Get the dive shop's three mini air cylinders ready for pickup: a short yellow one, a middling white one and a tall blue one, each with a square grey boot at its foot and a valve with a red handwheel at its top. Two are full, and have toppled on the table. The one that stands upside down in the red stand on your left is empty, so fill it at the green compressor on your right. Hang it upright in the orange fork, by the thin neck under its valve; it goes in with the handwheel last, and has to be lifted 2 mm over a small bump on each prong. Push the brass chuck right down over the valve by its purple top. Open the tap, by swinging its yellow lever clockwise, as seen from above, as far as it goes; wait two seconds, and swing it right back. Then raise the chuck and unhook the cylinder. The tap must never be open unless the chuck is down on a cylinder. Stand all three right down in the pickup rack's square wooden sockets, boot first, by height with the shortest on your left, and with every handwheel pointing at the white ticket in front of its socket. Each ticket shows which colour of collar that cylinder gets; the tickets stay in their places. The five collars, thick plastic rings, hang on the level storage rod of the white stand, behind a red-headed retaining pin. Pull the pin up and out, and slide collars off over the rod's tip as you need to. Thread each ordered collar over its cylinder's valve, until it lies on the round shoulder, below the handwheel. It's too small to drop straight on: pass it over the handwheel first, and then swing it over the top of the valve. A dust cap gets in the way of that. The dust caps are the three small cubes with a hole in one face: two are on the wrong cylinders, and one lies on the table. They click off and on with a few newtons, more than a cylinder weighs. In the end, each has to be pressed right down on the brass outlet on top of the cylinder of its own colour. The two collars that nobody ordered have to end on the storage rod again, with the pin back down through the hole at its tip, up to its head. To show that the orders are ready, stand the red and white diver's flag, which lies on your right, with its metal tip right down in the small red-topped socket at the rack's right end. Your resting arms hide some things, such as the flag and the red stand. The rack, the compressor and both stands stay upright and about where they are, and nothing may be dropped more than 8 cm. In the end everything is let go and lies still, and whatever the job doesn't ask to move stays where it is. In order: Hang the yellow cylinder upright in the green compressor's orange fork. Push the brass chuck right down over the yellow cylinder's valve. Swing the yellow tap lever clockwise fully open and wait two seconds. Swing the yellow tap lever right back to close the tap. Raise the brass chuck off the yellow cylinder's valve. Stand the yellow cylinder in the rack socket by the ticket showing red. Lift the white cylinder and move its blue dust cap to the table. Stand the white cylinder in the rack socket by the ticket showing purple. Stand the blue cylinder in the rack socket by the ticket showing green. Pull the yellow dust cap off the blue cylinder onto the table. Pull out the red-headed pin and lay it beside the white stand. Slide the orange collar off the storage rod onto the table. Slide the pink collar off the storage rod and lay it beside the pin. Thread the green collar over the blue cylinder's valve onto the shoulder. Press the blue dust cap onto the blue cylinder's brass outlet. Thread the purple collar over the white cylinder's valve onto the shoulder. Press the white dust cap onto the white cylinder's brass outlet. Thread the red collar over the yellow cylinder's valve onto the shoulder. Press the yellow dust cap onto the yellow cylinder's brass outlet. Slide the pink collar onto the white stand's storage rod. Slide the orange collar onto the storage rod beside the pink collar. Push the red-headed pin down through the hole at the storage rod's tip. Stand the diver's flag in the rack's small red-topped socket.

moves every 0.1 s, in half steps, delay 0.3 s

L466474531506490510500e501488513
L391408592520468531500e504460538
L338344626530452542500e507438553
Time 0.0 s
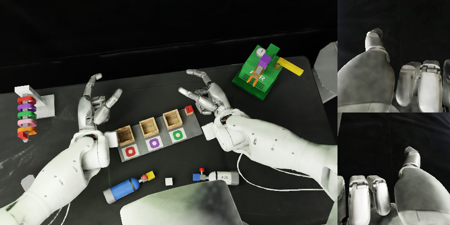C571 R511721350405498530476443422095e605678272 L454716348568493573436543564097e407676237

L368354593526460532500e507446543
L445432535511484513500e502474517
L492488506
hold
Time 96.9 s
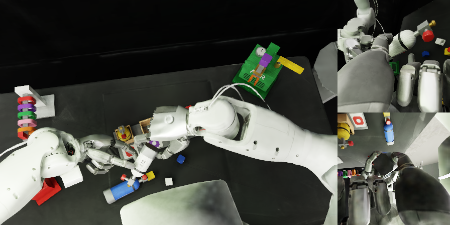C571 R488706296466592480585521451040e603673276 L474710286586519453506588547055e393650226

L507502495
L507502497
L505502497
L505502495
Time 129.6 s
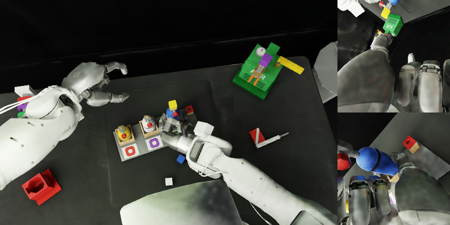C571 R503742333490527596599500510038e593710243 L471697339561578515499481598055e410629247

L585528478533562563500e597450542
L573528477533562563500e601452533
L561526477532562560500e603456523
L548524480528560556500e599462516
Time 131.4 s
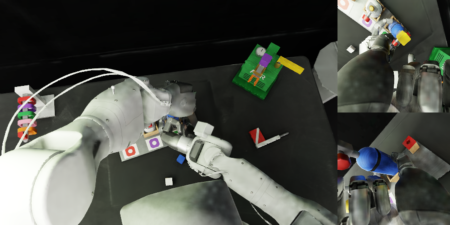C571 R503742333490527596599500510038e593710243 L503712330489590542596499527048e454612261

L496518509
L499512506
L499508504e472524506
L499510504e466528507
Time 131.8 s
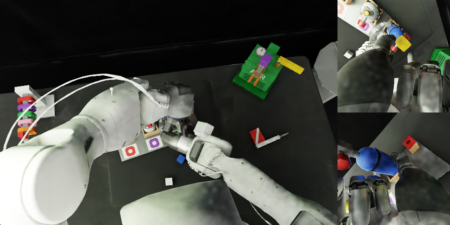C571 R503742333490527596599500510038e593710243 L502715332490590543596498526044e449617263

L495506503500500500460
L498502500500500500460
L500500502500500500484
L500500502500500500484
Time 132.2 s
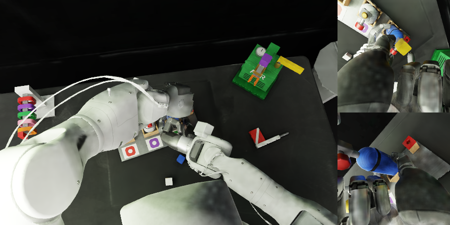C571 R503742333490527596599500510038e593710243 L502717332490590543597498526019e447619264

L500498500500500500484
L500490500
L500482500
L502478502
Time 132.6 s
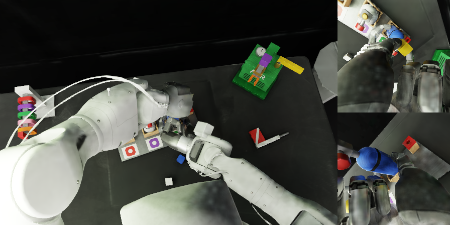C571 R503742333490527596599500510038e593710243 L502717332490590543597498526019e447619264

L500480500e479502495
L498480500e474502496
L496480499
L500480500
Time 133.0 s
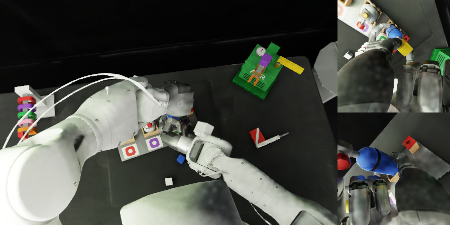C571 R503742333490527596599500510038e593710243 L502712332490590543597498526019e445618263

L500480500
L498488500
Le492504500
hold
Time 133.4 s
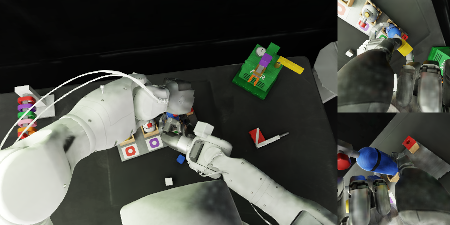C571 R503742333490527596599500510038e593710243 L502709332491590543597498526019e443617262

hold
hold
hold
R500500500500500500522
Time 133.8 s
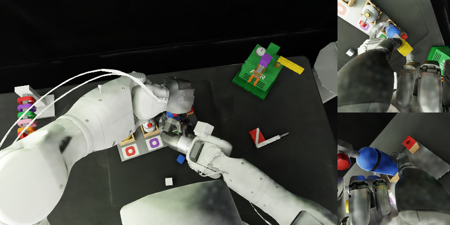C571 R503742333490527596599500510038e593710243 L502708332491590543597498526019e442617262

R500500500500500500522
R500500500500500500520
hold
hold
hold
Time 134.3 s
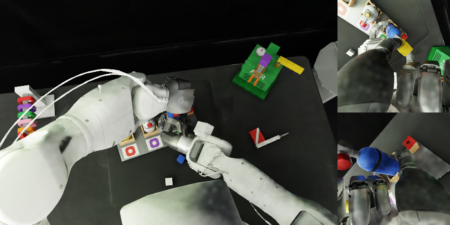C571 R503742333490527596599500510055e593710243 L502708332490590543597498526019e442617262

hold
R500496490
R502494480
R503494476
R504494474
R503492476505496497500
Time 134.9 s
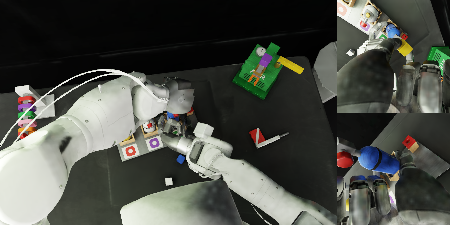C571 R504741331490527596599501510056e594710242 L502708332490590543597498526019e442617262

R503490478507494495500
R502484480516490491496
R504482482524488485500
R504482482524486483500
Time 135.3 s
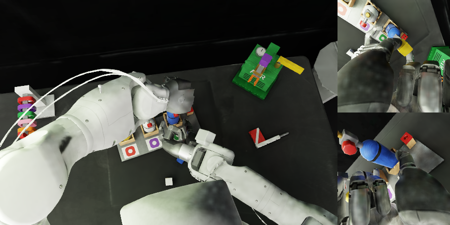C571 R504739325488524596599499512056e598709240 L502708332490590543597498526019e442617262

R502480482524486485500
R504480484526486485495
R504480484526486485495
R504480482524486485495
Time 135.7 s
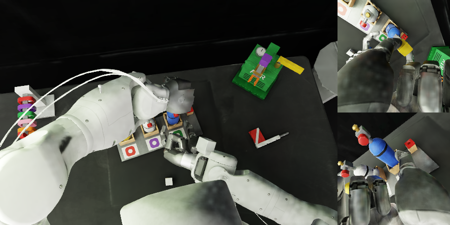C571 R505735322480509598597484521054e602706240 L502708332490590543597498526019e442617262

R504480482524484485500
R504480484526484483500
R504480484526486483500
R500488490514492491500
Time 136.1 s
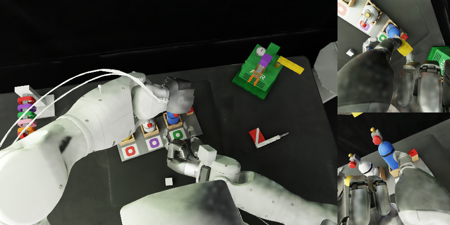C571 R506731318470493595591469527046e607703241 L502708332490590543597498526019e442617262

R498496498
hold
hold
hold
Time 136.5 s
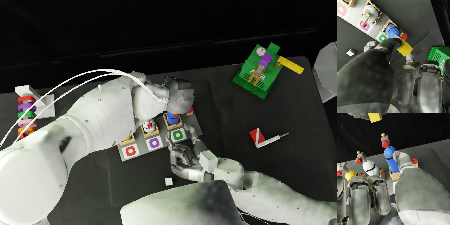C571 R506729316463485592587459528046e610700242 L502708332490590543597498526019e442617262

R496498499e500500502
R488492497507494495500e498496510
R477484495517488489500e498492520
R467476491526484485500e495488532
R460472487533480483500e495484540
R456468484540478478500e493478548
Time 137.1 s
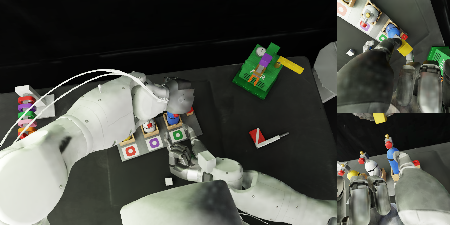C571 R503726315458481589584454530046e610699245 L502708332490590543597498526019e442617262

R455466480546474476500e492472552
R456466476551472473500e492466556
R460470470558470470500e491460557
R466474468562470469500e494452556
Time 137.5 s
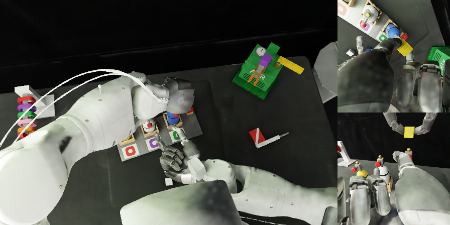C571 R492719310437463568567430524046e608693256 L502708332490590543597498526019e442617262

R476482468565470467500e494446554
R485488468567468468500e494440552
R496494470566468470500e498436547
R508500473566470470500e499432541
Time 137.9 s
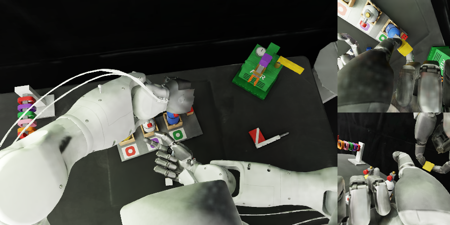C571 R486714304417456535548412503046e607685266 L502708332490590543597498526019e442617262

R518506475566470470500e500430535
R529512482562472471500e502430527
R538516488558474472500e503432521
R541516493553474475500e503436515
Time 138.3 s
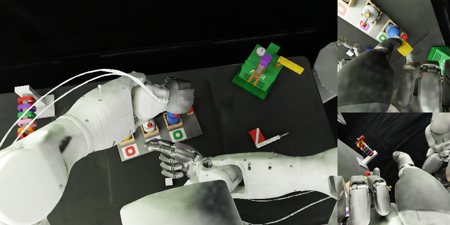C571 R488715296404473490529412462046e606669275 L502708332490590543597498526019e442617262

R544516498546476476500e504442509
R545514500540478478500e505448503
R543514501535482483500e504456501
R536510502528486486500e504464501
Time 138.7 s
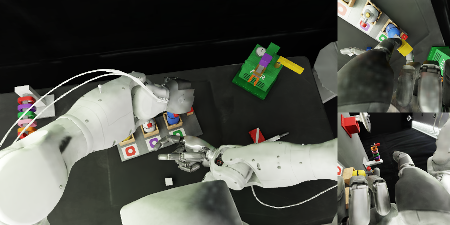C571 R495718294405497468523425438046e607657278 L502708332490590543597498526019e442617262

R528508502519490490500e502474498
R516504502510494494500e502486498
R506500501e500494500
hold
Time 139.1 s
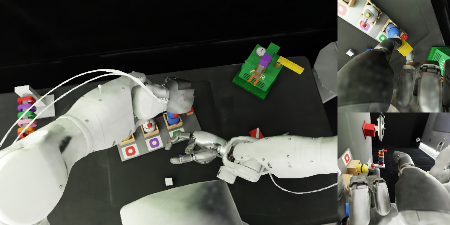C571 R503721294410515459523437426046e608650279 L502708332490590543597498526019e442617262

hold
hold
hold
L493486494498500498490e489492493
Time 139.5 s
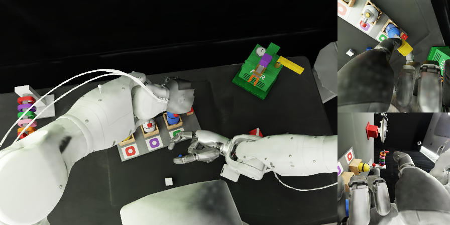C571 R504721295411517458523438425046e608648278 L501708332491590543597498526019e440616261

L477458485495500493490e470474477
L475450482495500493490e467470472
L488474491e483486486
L498494498
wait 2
